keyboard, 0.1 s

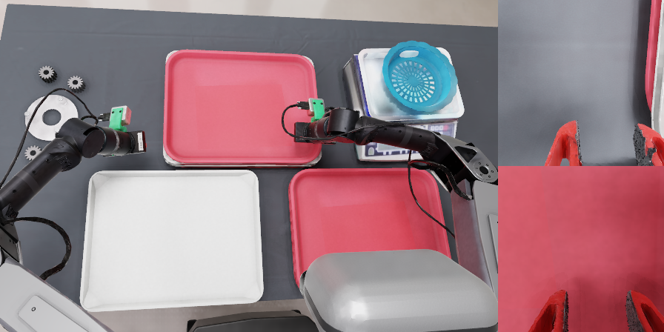R 271 921 355, -8 96 27, 100 7 3, 24. L -172 926 310, 31 91 26, 94 -34 4, 24. Camera 1010, 12 95 28, 99 -13 0

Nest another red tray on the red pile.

R> d3 w6 L> d2 w5
